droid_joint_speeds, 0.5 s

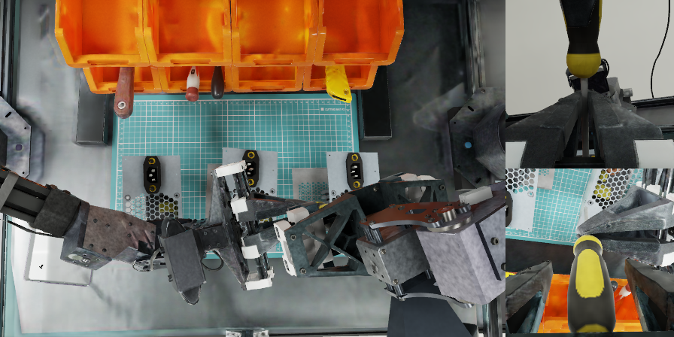R joints 26 6 -22 -14 100 -82, -136 -89 339, 16 19 -97, -28 95 14, 55. L joints -26 19 22 139 63 -136, -126 -75 272, 19 -96 21, -95 -24 -23, 3. Camera -161 1 806, 16 -2 -99, -2 -100 2

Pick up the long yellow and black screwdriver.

[0.00, 0.00, 0.00, 0.00, 0.00, 0.00, 0.01, 0.00, 0.00, 0.00, 0.00, 0.00, 0.00, 1.00]
